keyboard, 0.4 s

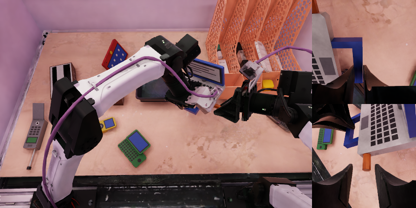R 208 542 282, -76 47 45, 64 38 67, 37. L 96 575 310, 48 85 -23, -59 11 -80, 14. Camera 701, 0 88 48, 100 0 0

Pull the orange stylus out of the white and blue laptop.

R> a7 f3 w6 x1 L> x14
